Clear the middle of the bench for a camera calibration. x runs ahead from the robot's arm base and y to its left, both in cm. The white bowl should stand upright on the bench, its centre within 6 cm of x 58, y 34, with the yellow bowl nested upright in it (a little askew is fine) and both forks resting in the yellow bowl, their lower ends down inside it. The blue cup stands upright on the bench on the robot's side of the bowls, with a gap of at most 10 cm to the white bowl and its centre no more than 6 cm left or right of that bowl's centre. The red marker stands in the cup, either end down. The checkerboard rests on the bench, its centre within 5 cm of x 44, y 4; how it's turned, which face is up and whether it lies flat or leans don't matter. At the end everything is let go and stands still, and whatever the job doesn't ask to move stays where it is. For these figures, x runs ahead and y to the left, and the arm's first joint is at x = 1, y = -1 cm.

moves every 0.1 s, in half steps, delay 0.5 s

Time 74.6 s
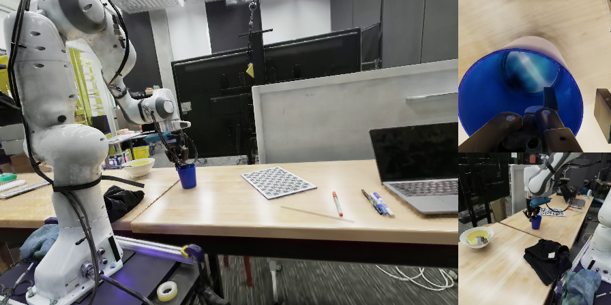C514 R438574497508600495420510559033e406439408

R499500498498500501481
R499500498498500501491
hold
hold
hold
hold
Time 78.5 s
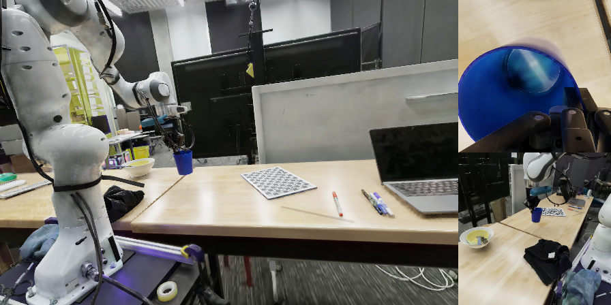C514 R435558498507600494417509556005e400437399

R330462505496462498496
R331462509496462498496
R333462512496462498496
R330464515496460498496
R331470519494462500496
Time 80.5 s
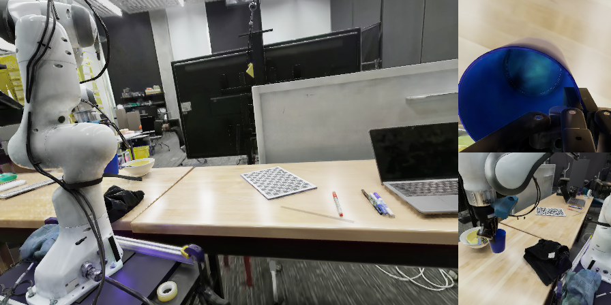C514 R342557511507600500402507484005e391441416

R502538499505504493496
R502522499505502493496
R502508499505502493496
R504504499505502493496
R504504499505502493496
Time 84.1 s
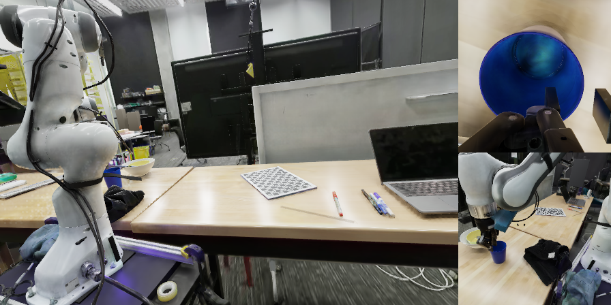C514 R343563512509599504401510489031e391442418

R679506456511530504500
R675508457511530504506
R673512459513530502500
R673514462511530501507
R673516462511530501500
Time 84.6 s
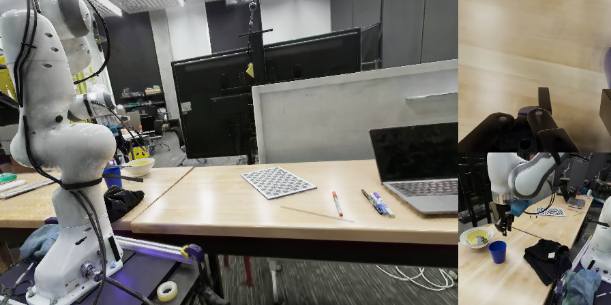C514 R373561508510599505401509507041e394438405

R673516464511530501506
R674518466510528499500
R675518467509528498506
R677520469509528495500
R678522473509528495507
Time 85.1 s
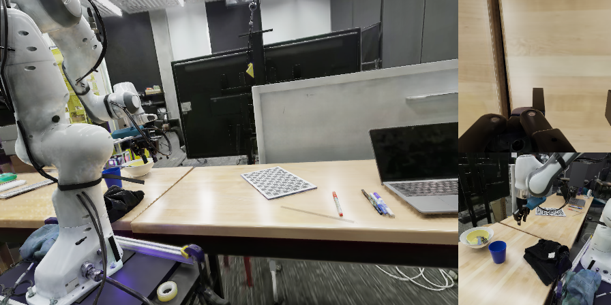C514 R411563502511599510405507531051e396437396

R679528475507526496500
R680532476506526498506
R683532479505526496500
R687532484505528496506
R690532487505528493500
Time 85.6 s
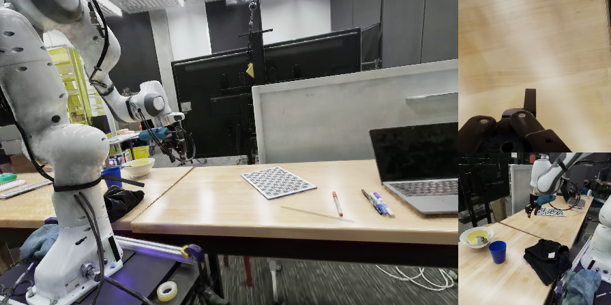C514 R444565496515598515415505552058e401437396

R691534488505528493507
R692536487503528495500
R692536487503528495507
R694538489503528495500
R694538489503528495506
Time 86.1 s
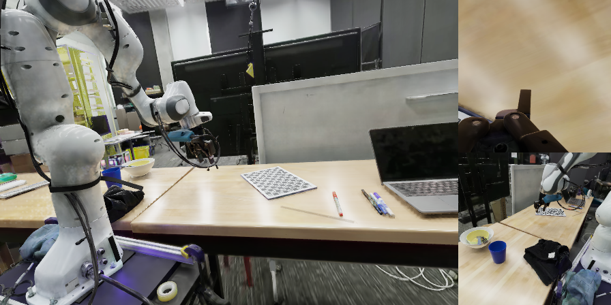C514 R477568490520596518428502569068e410438402

R695540490505530496500
R695542490506530495506
R696544489505530493500
R689544490503528495506
R681544492503526495500
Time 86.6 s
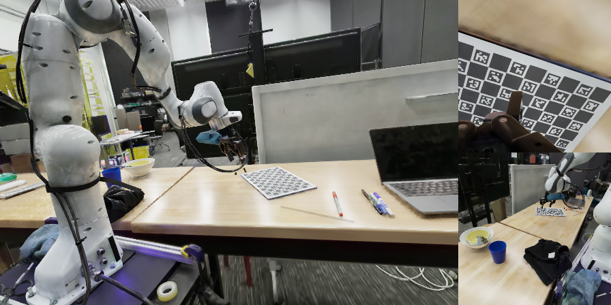C514 R507570485527595517442502581076e421443410

R658542496505524496500
R636540496503522497500
R607538498503518500500
R582534500501516502500
R551530501498510504500
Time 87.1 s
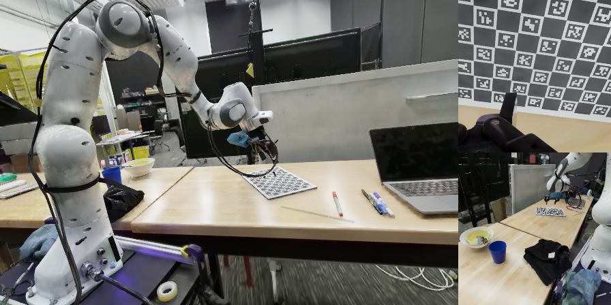C514 R540573481535592515459501591085e436452418

R530526501500506506500
R514524501498504507500
R507522499498504507500
R504522499498504507500
R503522497498504507500
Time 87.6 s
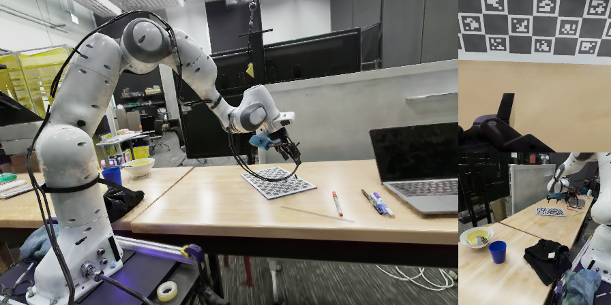C514 R561576479541590513470500595086e446462423

R504520499
R504514499
R504508499
hold
hold
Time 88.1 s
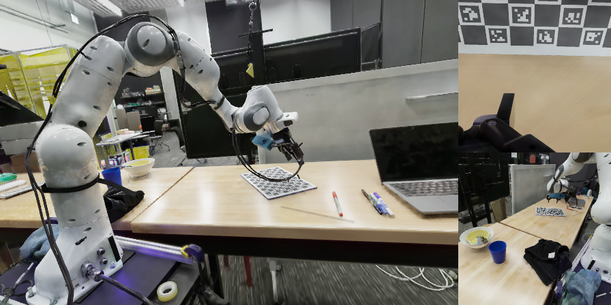C514 R563577479540591512471500596086e448464424

R499496498
R497496500
R496498498
R496498498
R496498498
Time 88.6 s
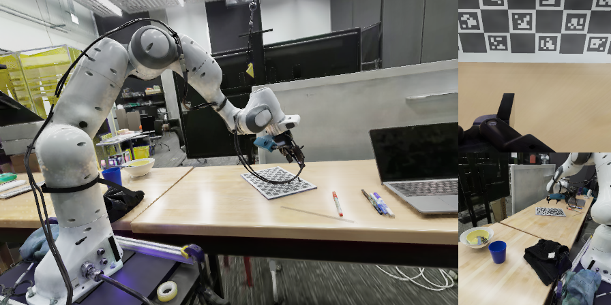C514 R564579479539591511472500596086e449466425

R496498498
R496498498
R496498498
R511522504
R521542509
R529556512
R530550514
R533548517
R533542519
R533538519
R531534521
R528530518
R526528517
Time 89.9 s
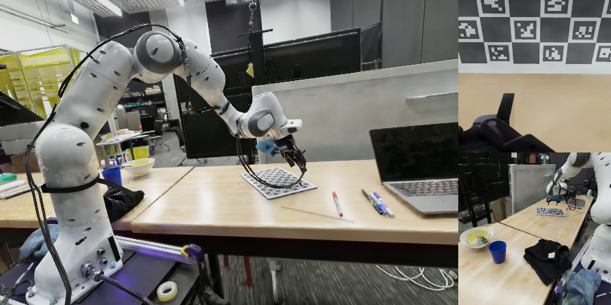C514 R566585479538592510473501596086e451469426

R524526516
R523526517
R523524517
R519520516
R516516513
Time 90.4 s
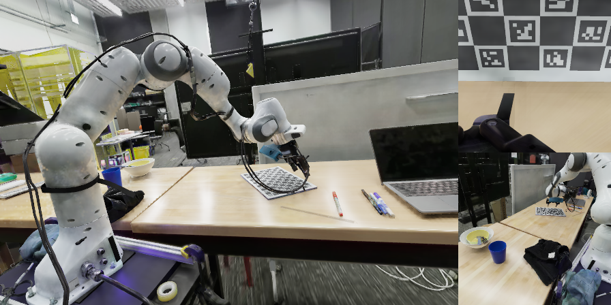C514 R569590480538592510473501596086e455475428

R513512512
R512508511
R510508512
R510508512
R509508511
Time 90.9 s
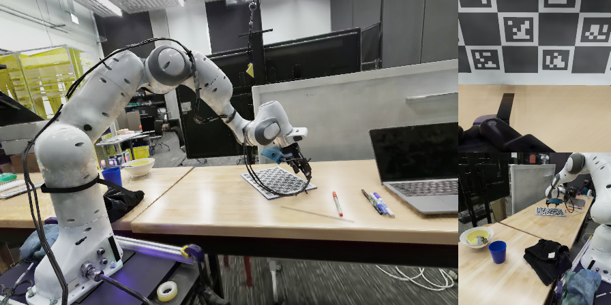C514 R571593481538592510473501596086e456478429

R508506506
R505504503
hold
hold
hold
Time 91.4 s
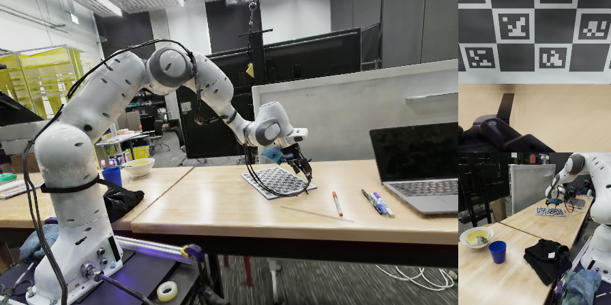C514 R572594482538592510473500596086e457478429

hold
hold
hold
hold
hold
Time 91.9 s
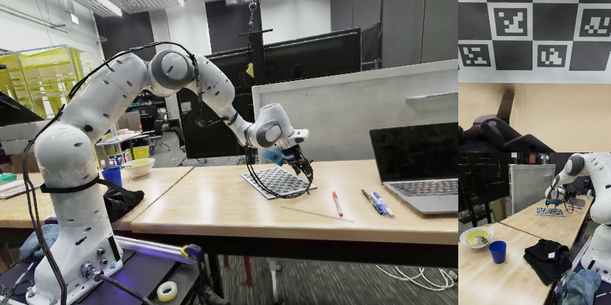C514 R573595482539591511472500596086e458480429

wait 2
R492500497
R485502495
R475502495
R465502493500500503500
R456500495498500507500
R446496496495500510500
R441498498495500512500
R436498497493500514500
R432498495495502515500
R429498495495502515500
R428498493495502515500
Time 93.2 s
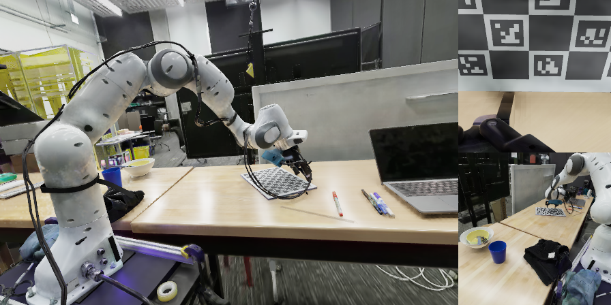C514 R570595483538592512472499596086e457479429

R427498495493504517500
R425498493493504517500
R424498494495504515500
R425498493495504515500
R425498493495506515500
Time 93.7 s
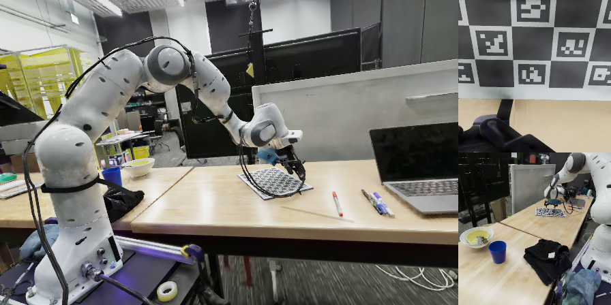C514 R563595484534594511470499595086e455476429

R427498492495506515500
R425498493493506514500
R425498493493506514500
R425500493493508514500
R426498490493508514500
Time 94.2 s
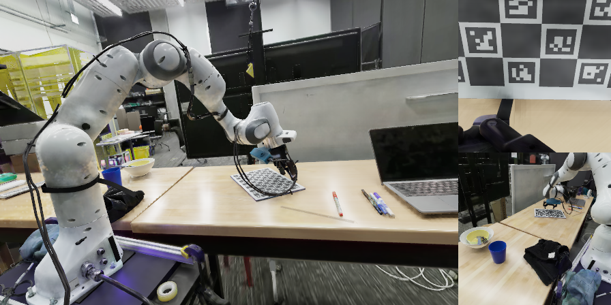C514 R555595486528596510469499595086e452472429

R426498490493508514500
R427498489495508512500
R427498492494508511500
R428498491495508510500
R427498492495506510500
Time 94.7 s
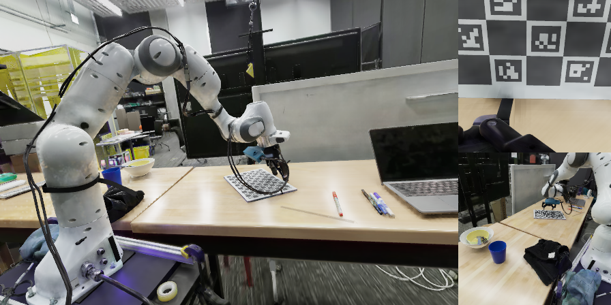C514 R547595487523597508469499595086e449469429

R428498491495506507500
R427498489497508505500
R441498487495508504500
R447498488497508503500
R453498488496508501500
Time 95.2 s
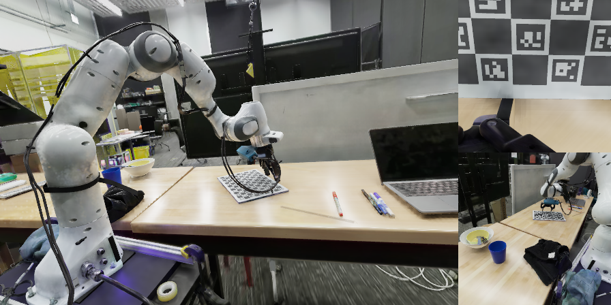C514 R537595489519598507469499595086e446466429

R457498487496508501500
R464498486497506500500
R466498485497506500500
R466498485497506500500
R464498486496506501500
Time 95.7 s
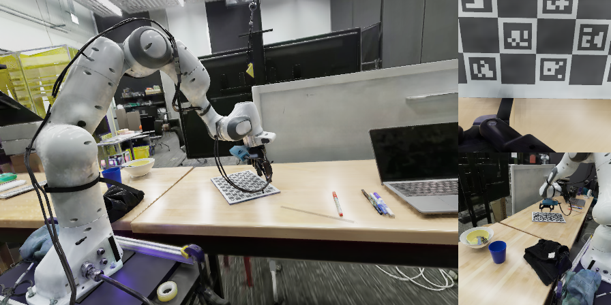C514 R530595489517598507469499595086e443463429

R463498487496506501500
R465498488494506500500
R473498487496506498500
R478498484496506498500
R484498482496506498500
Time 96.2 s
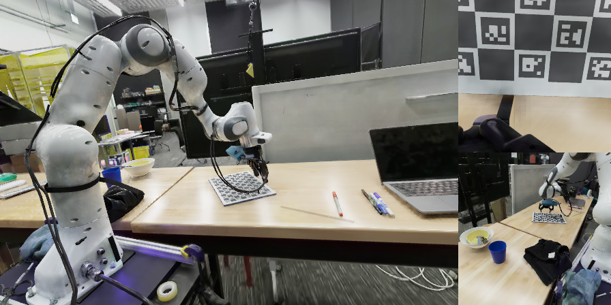C514 R526595490516598507470498595086e441462429

R487498482496506498500
R487498482496506498500
R489498481496506498500
R490498482496504498500
R494498487
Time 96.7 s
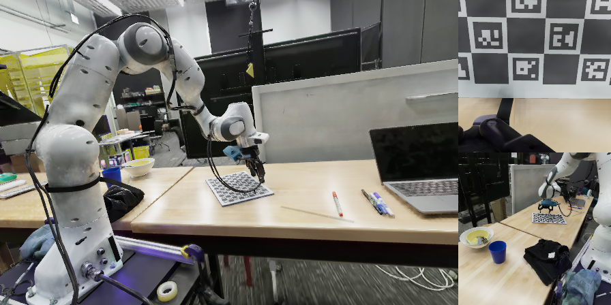C514 R523595491516598507469498595086e440461429

R499498493
R503496497
R504496502
R505496503
R504498505
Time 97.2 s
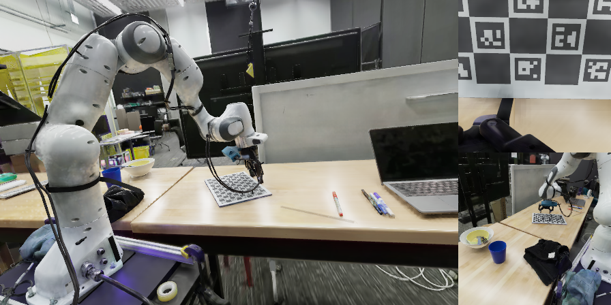C514 R522595489516599506471499596086e439460429

R504498505
R504498505
R503498503
R503500503
R503500503
R503500503
R492500507
R482500510500496500500
R474502512
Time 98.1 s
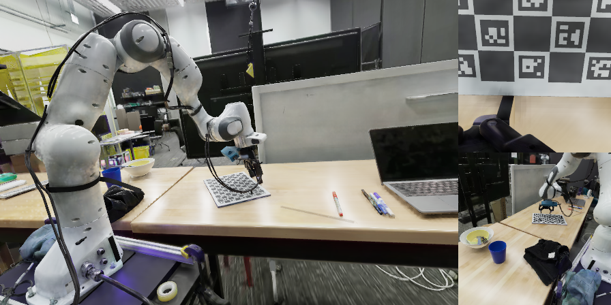C514 R521595488517598505472500596086e438459429

R466502513500494500500
R461502510500494500500
R456502507498494501500
R453500506500492503500
R450500506500492503500
R447500506501490502500
R446500507501490502500
R443500507501488502500
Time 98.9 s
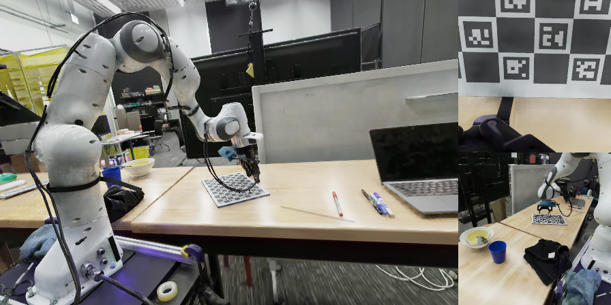C514 R517595492517598505467500595086e437459429

R443500507500488503500
R443500507500488503500
R443500507501486502500
R443500507501486502500
R443500504501486502500
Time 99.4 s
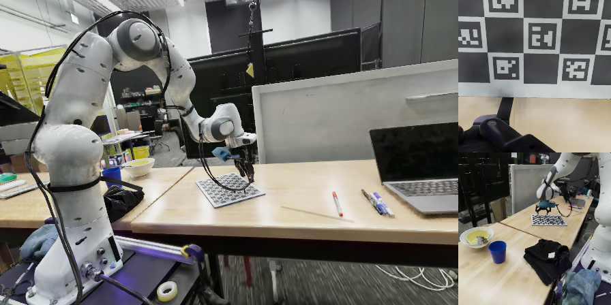C514 R510595494517598506462501593086e434457430

R442498503500486503500
R442498503500484503500
R442498500500484503500
R443498499501482502500
R442498494501482502500
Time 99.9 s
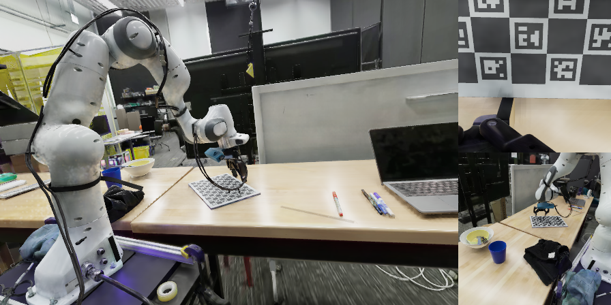C514 R503595497517598507457501590086e431456429

R442498492501482502500
R443498486500482503500
R443498483498480501500
R445498482498480501500
R443498480500480500500
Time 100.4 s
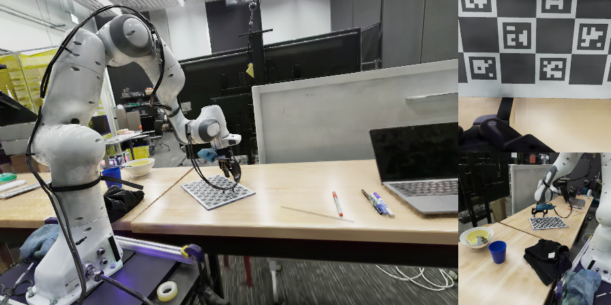C514 R494595498516598508450501586086e429454428

R444498477501480502500
R444498475501480502500
R448498474500480503500
R454498474500482503500
R459498477498484501500
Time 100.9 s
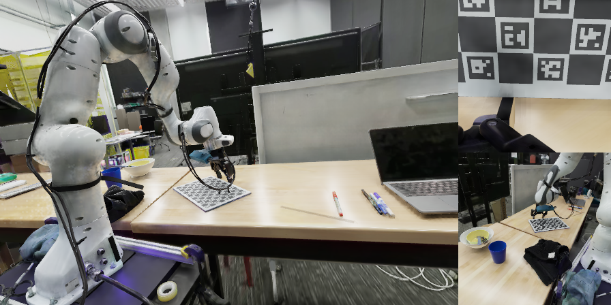C514 R486595498515598510442501581086e426451426

R472498482498488501500
R478498484500490500500
R477496486501490502500
R477496486501490502500
R474496485501488502500
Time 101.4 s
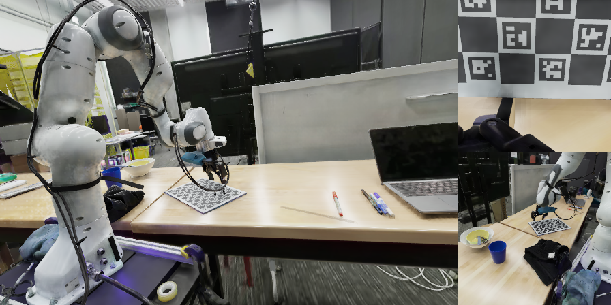C514 R478595495514598511434500575086e424449424

R477496486501490502500
R484496487501492502500
R490496488
R495496491
R496498493
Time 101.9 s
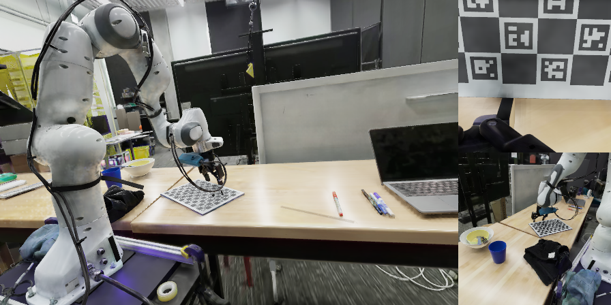C514 R474595493513598512431501572086e422448422

R496498493
R496498493
R498498494
R499498496
hold
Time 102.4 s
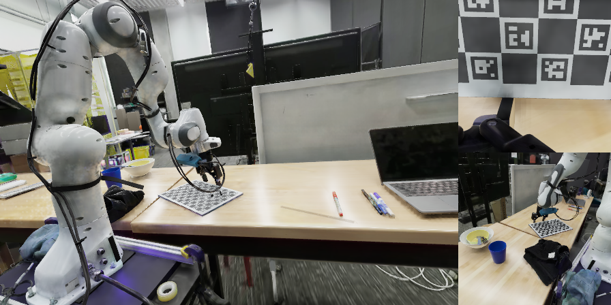C514 R472595493513598512429501571086e422447421

hold
hold
hold
hold
hold
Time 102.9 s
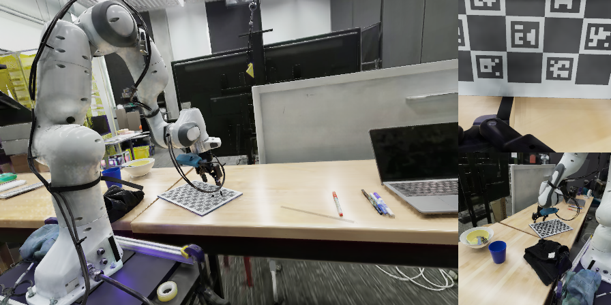C514 R472595492512598513428500569086e422447421

R503478503
R504456505
R507434499498506501500
R509422489497512500500
R515434463496528501500
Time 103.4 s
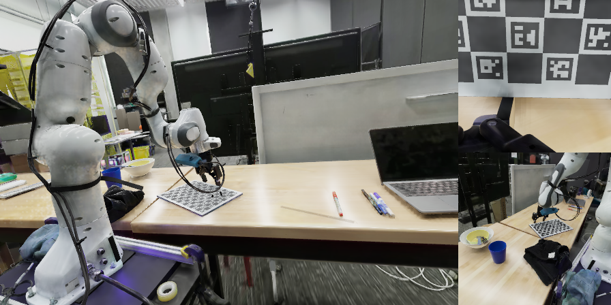C514 R472595492512598513428500569086e421446420

R521452439496544501500
R531476402496566501500
R537490378496580501500
R540498363496590501500
R540498360496594501500
R540496360496596501500
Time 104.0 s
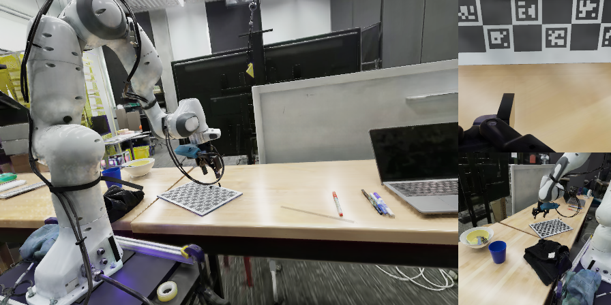C514 R473585491513598513433499574086e418443414

R540494363494598500500
R541494364496598498500
R541492364496598498500
R541494370496592498500
R539494377496588498500
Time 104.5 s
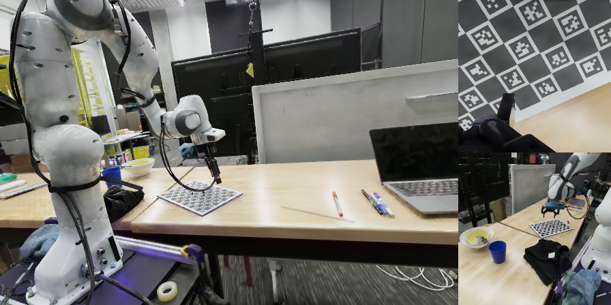C514 R481584468515599504483498599086e415440404

R533496395496574498500
R528498410496564498500
R522506431494550500500
R518514445494538500500
R516522460494526500500
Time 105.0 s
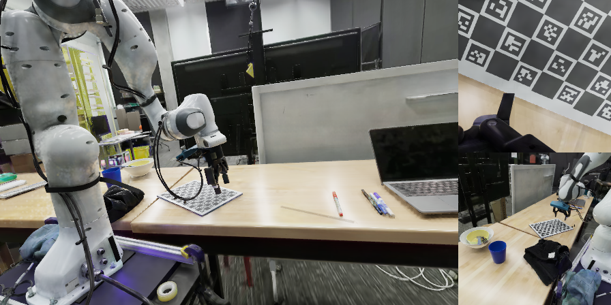C514 R488584446514599496537499593086e414438398

R514532470494518500500
R513540478493512498500
R515546487495508497500
R516548491495506497500
R516546491496506498500
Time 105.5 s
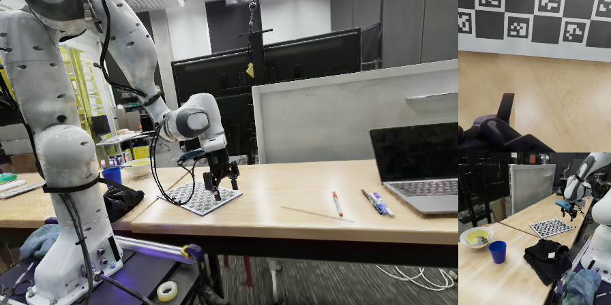C514 R491585433511599492565499576086e414438395

R518534490496504495500
R519522491496504495500
R522512492496504495500
R520508493497504497500
R520506493
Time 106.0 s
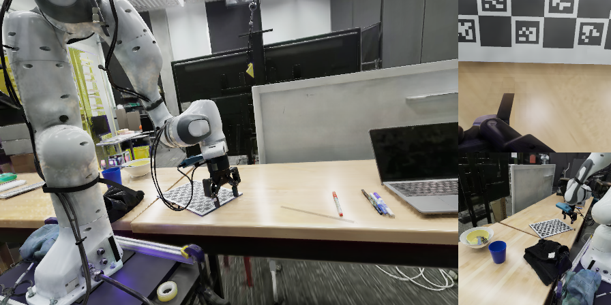C514 R491590431510599491569500572086e418439398

R520506493
R519506494
R516504497
R510504499
R504502502
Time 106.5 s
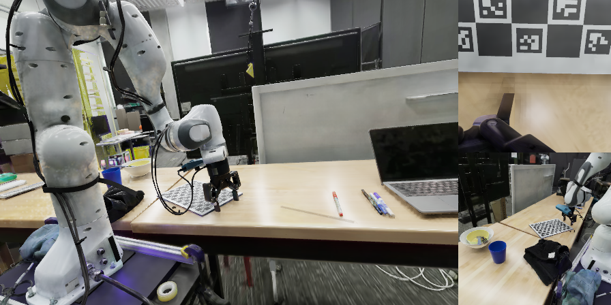C514 R491593430510599491570500572086e421440400

hold
hold
R497498503
R497498503
R497498503
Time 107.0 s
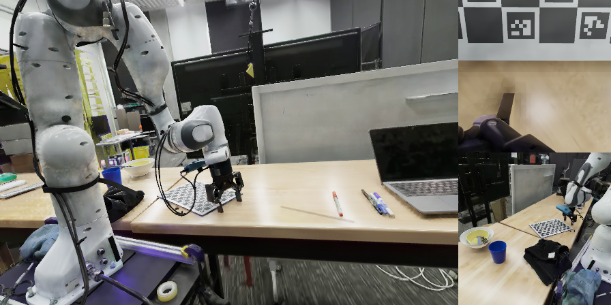C514 R493594429511599489571500571086e422441401

R497498503
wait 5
R491500505
R485504513500498500500
R477504520
R473506521
R470506521
R470504521
R467502523
R466500524
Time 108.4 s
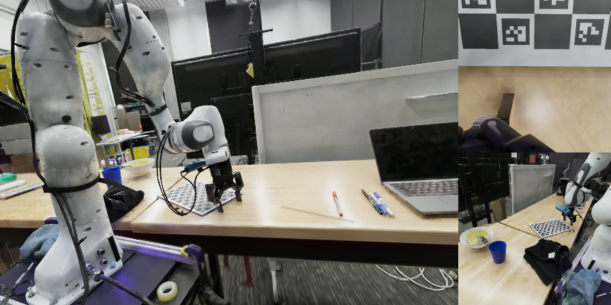C514 R493594431511599489570500571086e422441402

R463500527
R460498530
R455500531
R451500532501500504500
R450500530
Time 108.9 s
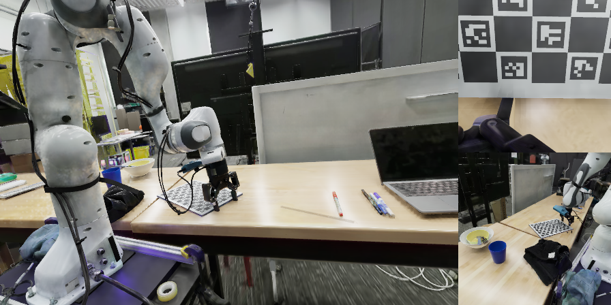C514 R489595435512599489570500571086e422441403

R448500532
R445500531
R445500531
R444500530
R444500527
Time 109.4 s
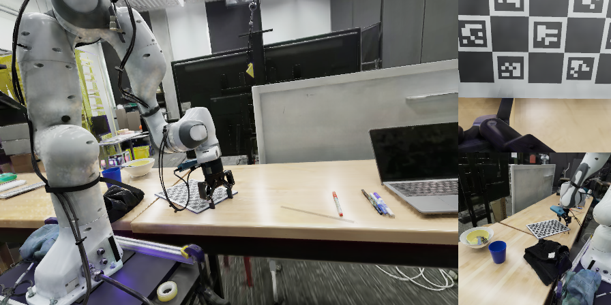C514 R484595441512599490570499572086e420441404

R444500527
R444500527
R446500526
R500500500500500500500
R500500500
